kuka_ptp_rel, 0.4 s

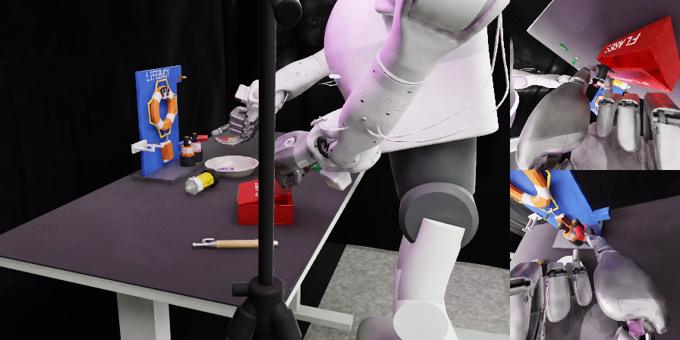R joints 63 -44 4 73 104 -37 -25, 522 -102 86, 85 50 -18, 53 -81 23, 29, tips -51 -76 195, -47 -113 195, -28 -78 95, -8 -81 90, 11 -88 80. L joints 107 -103 -76 127 -102 -42 -7, 210 224 87, 17 -62 -77, 94 33 -5, 17, tips -46 86 188, -46 112 189, -28 84 91, -7 86 85, 10 93 75. Camera -27 1183 391, 30 -91 -28, -95 -31 0

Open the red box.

R: GRIP(31.2)
L: PTP_REL {A1 -5.33, A2 -5.30, A3 22.55, A4 3.45, A5 20.56, A6 29.51, A7 1.80}
L: GRIP(10.5)
